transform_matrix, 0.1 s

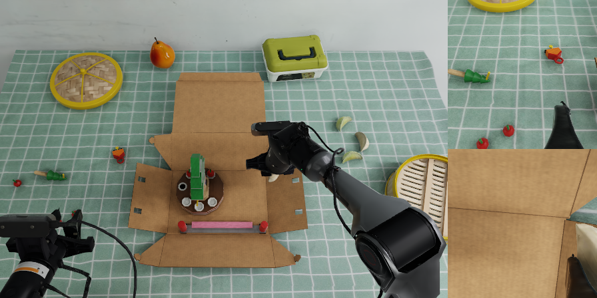R 363 -129 69, 19 1 -98, 8 -100 1, 25. L 200 298 204, 85 0 -52, 0 -100 0, 35. Camera 0 -3 851, 47 0 -88, 0 -100 0
right matrix: 0.979 0.076 0.189 0.363 0.076 -0.997 0.008 -0.129 0.189 0.007 -0.982 0.069; gripper: 0.025
left matrix: 0.520 -0.004 0.854 0.200 -0.006 -1.000 -0.001 0.298 0.854 -0.005 -0.520 0.204; gripper: 0.035

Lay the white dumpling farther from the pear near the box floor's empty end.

right matrix: 0.980 0.024 0.197 0.339 0.024 -1.000 0.005 -0.104 0.197 0.000 -0.980 0.055; gripper: 0.020
left matrix: 0.522 -0.004 0.853 0.200 -0.007 -1.000 -0.001 0.298 0.853 -0.005 -0.522 0.204; gripper: 0.036
